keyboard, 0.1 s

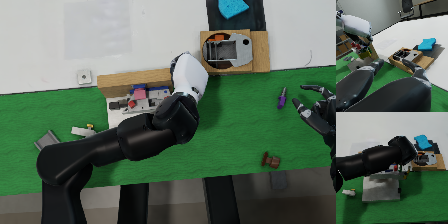R 301 1066 177, -83 14 54, 55 32 77, 34, tips 6 94 173, 8 146 187, -6 94 121, -25 98 124, -43 98 120. L 31 1096 207, -38 93 0, 60 25 76, 0, tips 4 124 160, 5 151 164, 14 113 108, 34 116 106, 51 119 104. Camera 1218, 0 99 13, 100 0 0

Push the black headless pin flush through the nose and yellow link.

R> z6 L> d2 r2
